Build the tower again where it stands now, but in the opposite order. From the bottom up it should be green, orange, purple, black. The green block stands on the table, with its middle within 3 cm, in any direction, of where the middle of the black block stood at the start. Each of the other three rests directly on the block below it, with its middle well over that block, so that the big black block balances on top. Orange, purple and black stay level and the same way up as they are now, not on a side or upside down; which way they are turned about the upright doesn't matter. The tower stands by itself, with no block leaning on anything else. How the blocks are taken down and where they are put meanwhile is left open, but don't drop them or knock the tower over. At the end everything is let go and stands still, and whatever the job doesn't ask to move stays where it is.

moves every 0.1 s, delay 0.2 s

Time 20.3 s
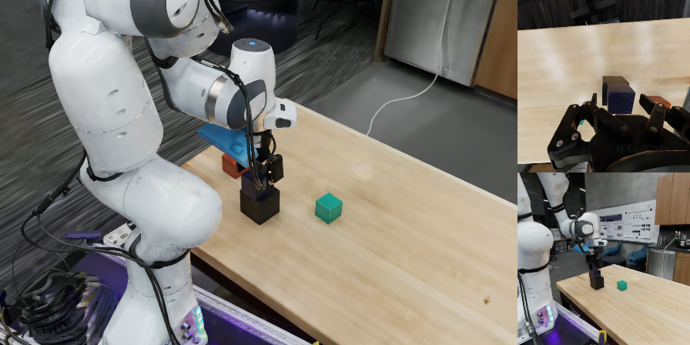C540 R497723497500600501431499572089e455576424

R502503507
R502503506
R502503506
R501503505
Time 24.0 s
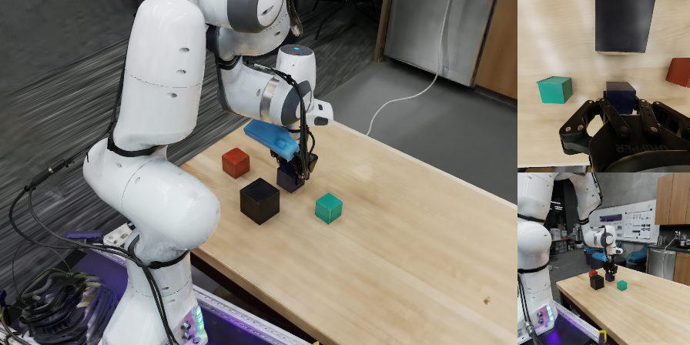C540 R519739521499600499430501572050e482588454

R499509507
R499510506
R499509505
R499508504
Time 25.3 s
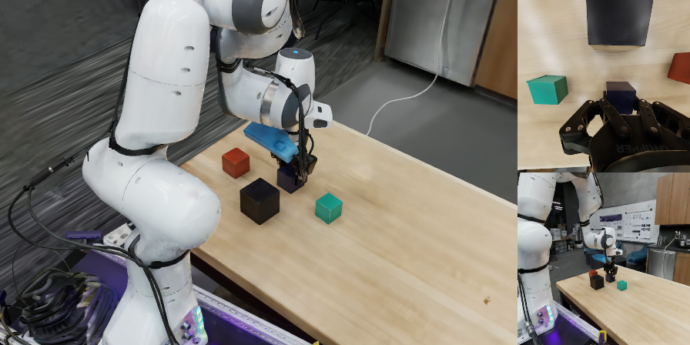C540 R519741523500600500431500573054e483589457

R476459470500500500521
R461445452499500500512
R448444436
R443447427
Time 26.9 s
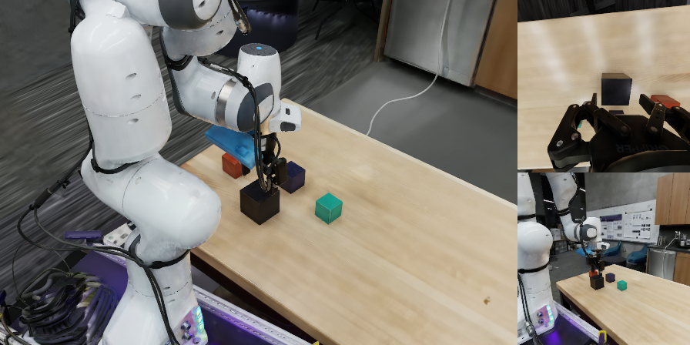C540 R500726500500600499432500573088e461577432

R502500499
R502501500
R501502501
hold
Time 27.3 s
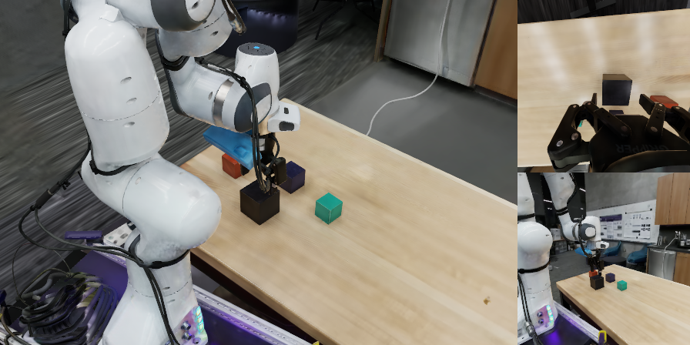C540 R500725499501600500431501573088e459576430

R500502501
R500502501
R500502501
R500502501
R500501501
hold
R501501502
R501500502
R501500502
R501500502
hold
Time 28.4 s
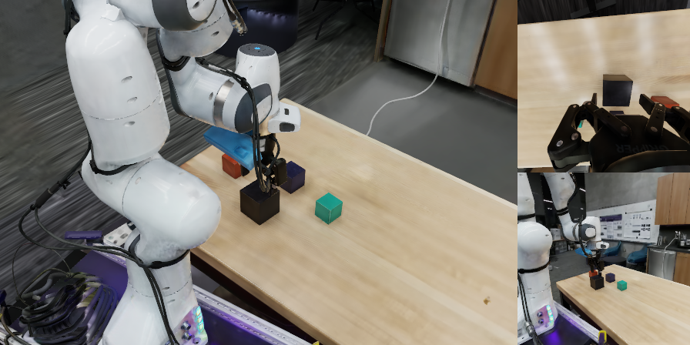C540 R500726499500600499431501573088e460576431

hold
hold
hold
hold
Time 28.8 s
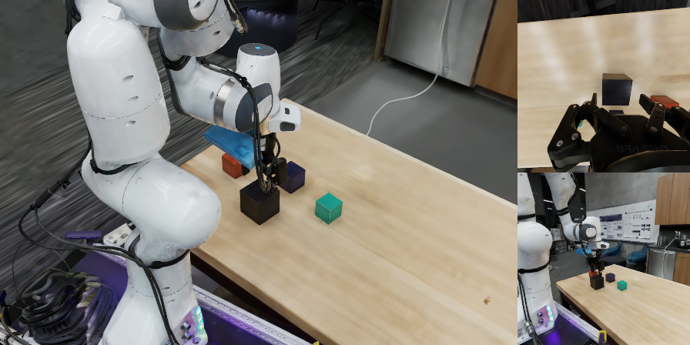C540 R500726499500600499431500573088e460577432

R500509499
R500518500
R500528500
R501534501
R500533502
R499528503
R499518505
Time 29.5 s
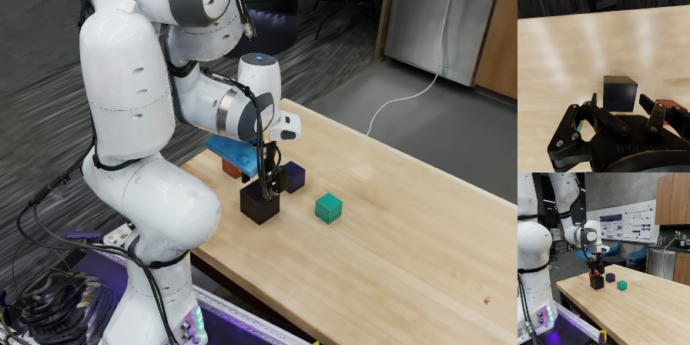C540 R500734498500600498430501572088e465578437

R500509505
R501504505
R501501504
R500500503
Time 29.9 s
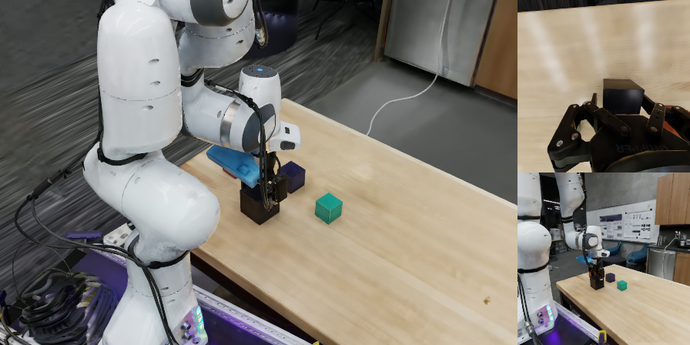C540 R500738498499600498430501572088e470580442

R500500502
hold
hold
hold
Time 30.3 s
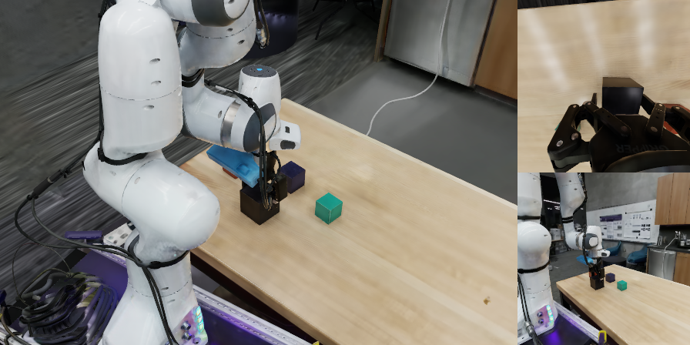C540 R500738499500600499431501572088e470580443

R499500498
R499500498
R499500498
R499500498
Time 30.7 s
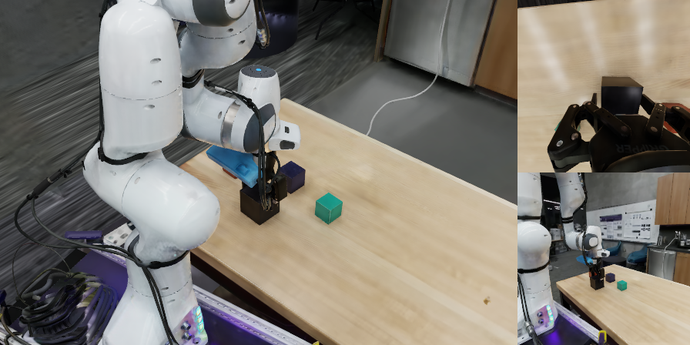C540 R500738499500600499431501573088e471580443

hold
hold
hold
hold
hold
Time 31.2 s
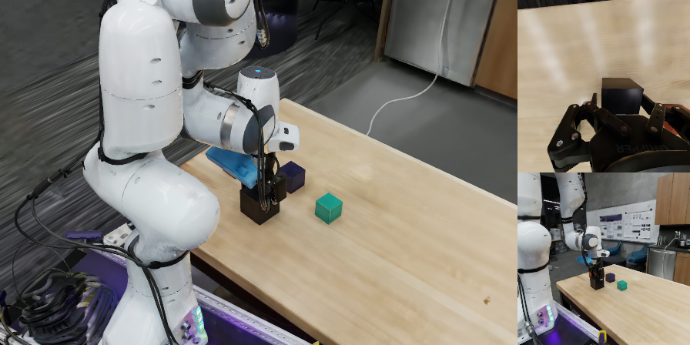C540 R500738499500600499431501573088e471580443

R501498500500500500460
R501498500500500500460
R501498500500500500460
R501498500500500500460
R504487496500500500460
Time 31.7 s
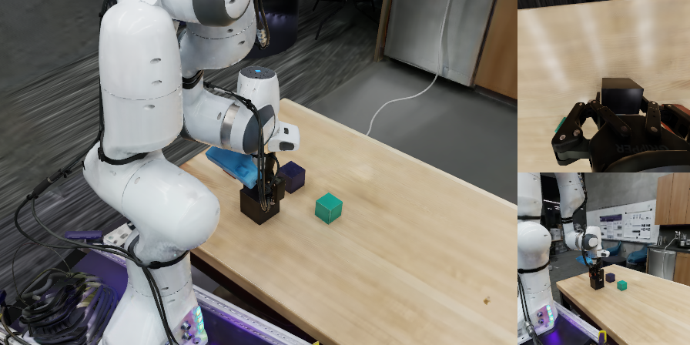C540 R500738499500600499431501573067e470580443

R508476492500500500460
R524466474500499500460
R538460458
R551467442
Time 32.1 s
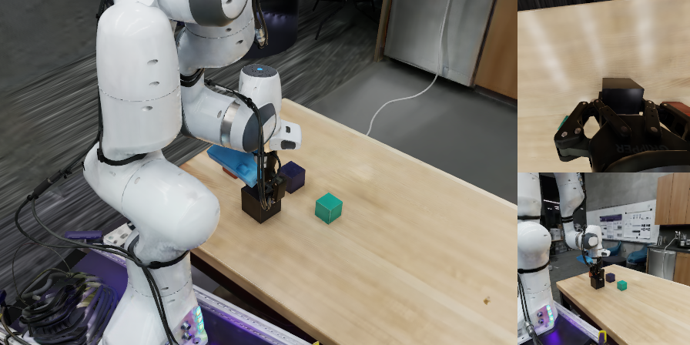C540 R501736498500600500432500574067e469579440

R556476435
R551493438
R545506445
R531520461500497502490
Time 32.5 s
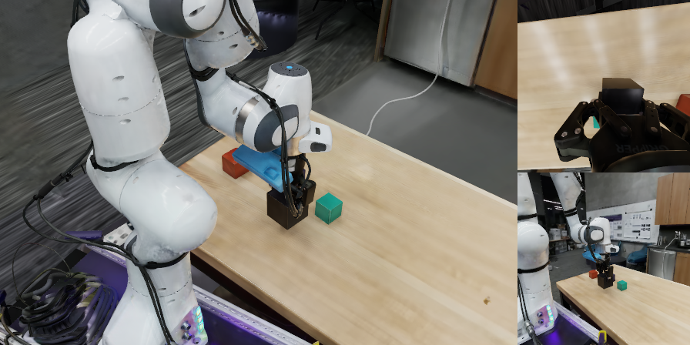C540 R519728480501600500433501574067e464577430

R523529474500497501490
R513531488
R507530496
R505521501
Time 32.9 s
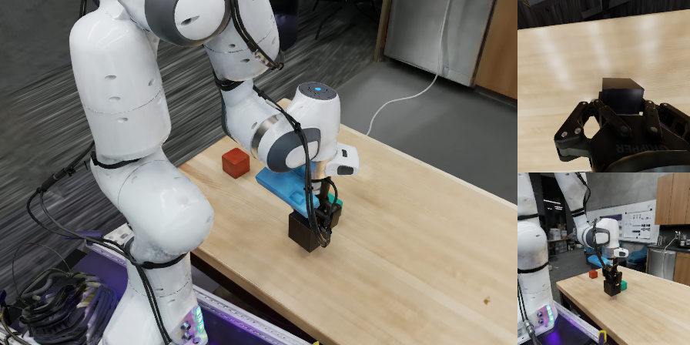C540 R527733469501600500433500574067e469577430

R506513503
R507506504
R507503505
R507502505
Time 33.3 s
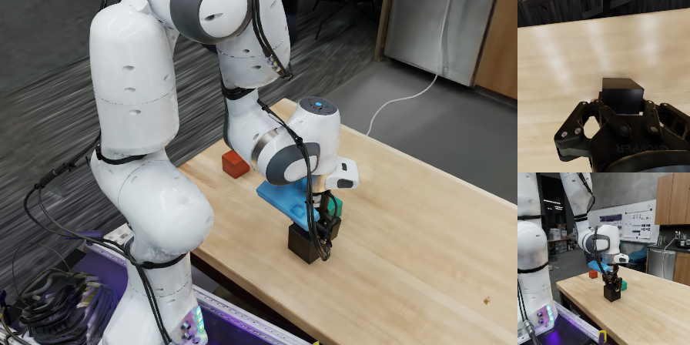C540 R526737468500600499433501574067e474579433

R507502505
R506502504
R503503503
R501502502
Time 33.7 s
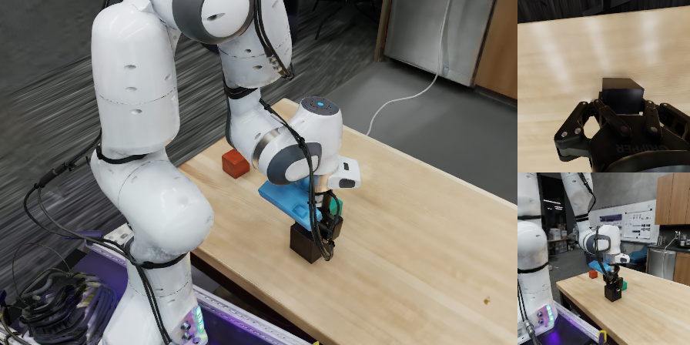C540 R528737469500600500432500573067e475579434

R499502501
hold
hold
hold
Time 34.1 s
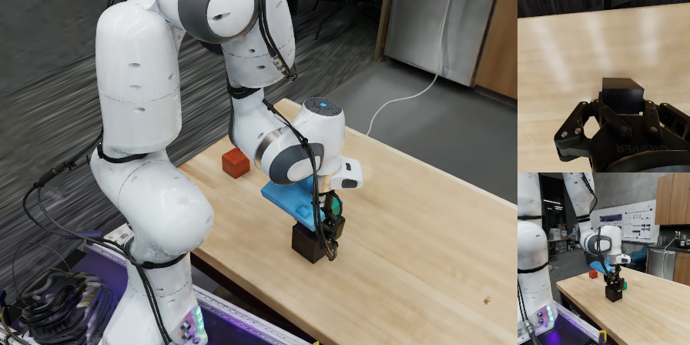C540 R528738469500600500431500573067e476580435

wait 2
R500499500500500500522
R500498500500500500522
R500488500500500500522
R500477501500500500515
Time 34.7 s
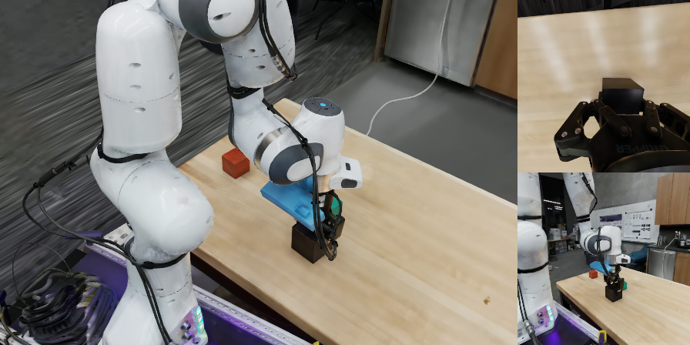C540 R528738470500600500431500573070e476579435

R505462514500501500505
R510450526
R517454545499503500500
R522464558498504500500
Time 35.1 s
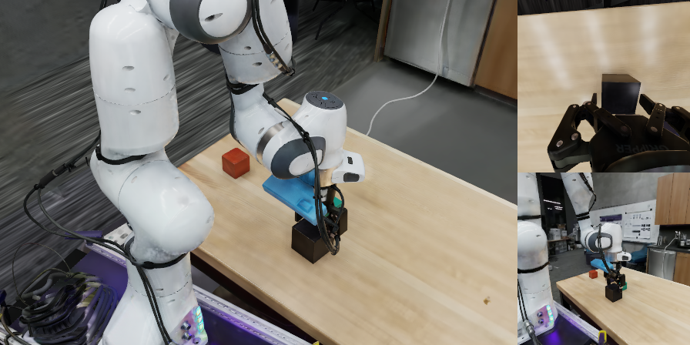C540 R530732473500600501431499572089e472578433

R522489558498504501500
R521512553497503502500
R516529535496503502500
R511538520496503503500
